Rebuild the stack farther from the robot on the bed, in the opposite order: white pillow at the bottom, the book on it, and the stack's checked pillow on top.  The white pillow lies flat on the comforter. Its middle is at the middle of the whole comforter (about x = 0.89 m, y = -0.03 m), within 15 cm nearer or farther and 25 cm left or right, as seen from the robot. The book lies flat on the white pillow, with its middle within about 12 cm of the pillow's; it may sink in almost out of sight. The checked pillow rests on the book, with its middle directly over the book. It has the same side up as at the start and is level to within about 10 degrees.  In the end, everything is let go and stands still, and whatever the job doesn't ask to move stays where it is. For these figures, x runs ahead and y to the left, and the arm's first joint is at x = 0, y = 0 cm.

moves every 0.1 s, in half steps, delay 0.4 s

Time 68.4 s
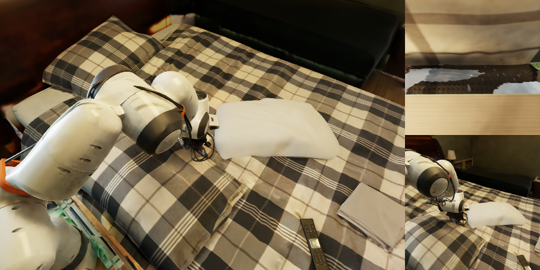C550 R497737419500600499423500563000e466590340

R487504492
R490504497
R492504499
R494504501
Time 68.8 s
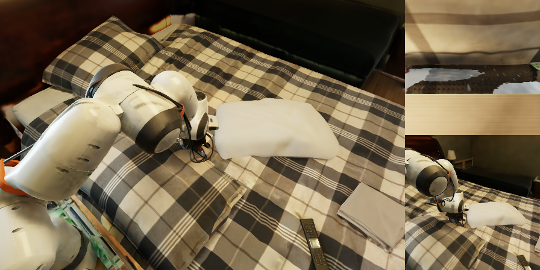C550 R496737417500600499423500563000e466589340

R494504501
R494504501
R494504501
R494502501
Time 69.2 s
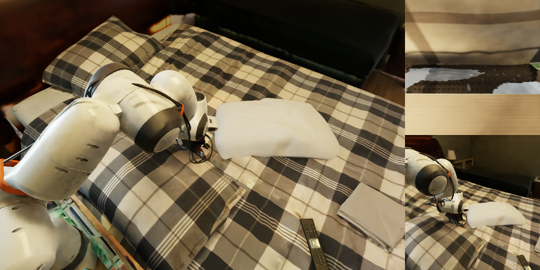C550 R495737416500600499423500563000e465588340

R502488510
R509474520
R511432522
R512388524
R511350520
R508328515
R500348502500486502500
R493376491500476502500
R490422488499464504514
R491454493499454504508
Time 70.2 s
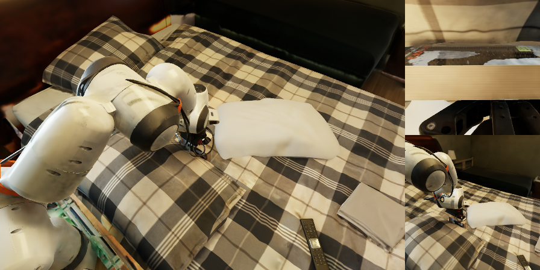C550 R497725419500600500424501564000e464582337

R494472499501448504510
R497476506502446502500
R501476508502444500509
R505472509502444498505
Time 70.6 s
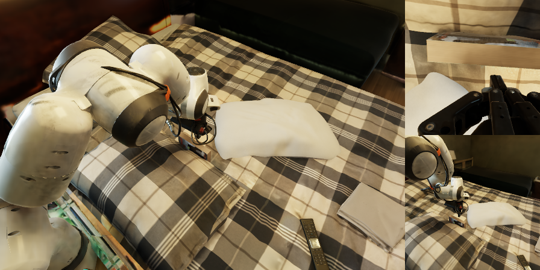C550 R496709417501600499417502556007e460571331

R507470509502444498509
R509468509502442498505
R509468507502442498510
R509470507502442498506
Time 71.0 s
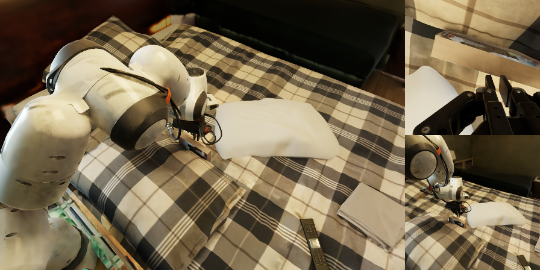C550 R494708414500600498406501534016e461570328

R509470507502442498510
R511470508502444498505
R511470506502444498509
R511470506505444497505
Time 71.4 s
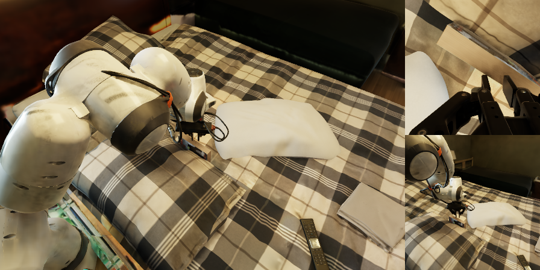C550 R493708413501600499400501507026e462569325

R511468506505442497509
R513468508505442497500
R515468510505444497509
R514470512505444497505
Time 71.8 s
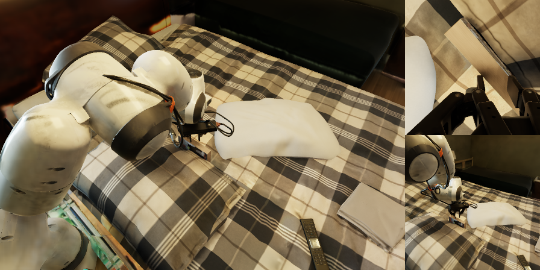C550 R492707411501600500402501480036e463569323

R516472513505444497509
R516472515505444497505
R516474515505444497510
R518476517505444497505
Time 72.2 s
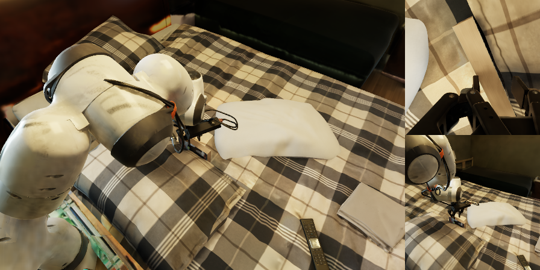C550 R491707409501600500411501454046e464568320

R517486519504460499500
R519496521504474499500
R519502523504486499500
R520504527504492501500
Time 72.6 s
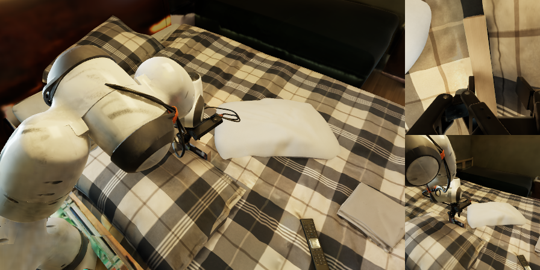C550 R491706407502600501427502432056e465568317

R522506530506494501500
R524508530506494501500
R525508532506494499500
R525504536508496499500
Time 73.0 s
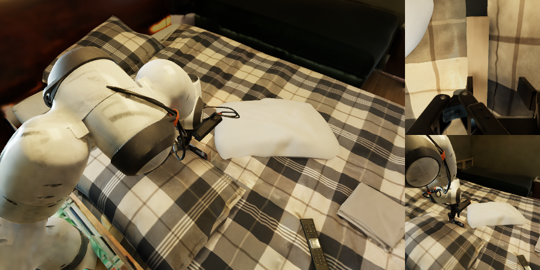C550 R490707405503600501435502424058e466568316

R526500538508496499500
R526494542508496499500
R528490545509496497500
R528490545510496498500
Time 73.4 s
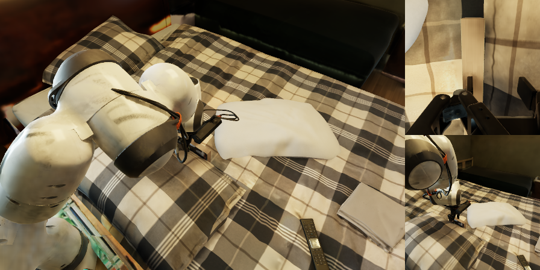C550 R490710404502600500436501423058e467569316

R528488545510498498500
R526490540508498499500
R519494531
R513498520
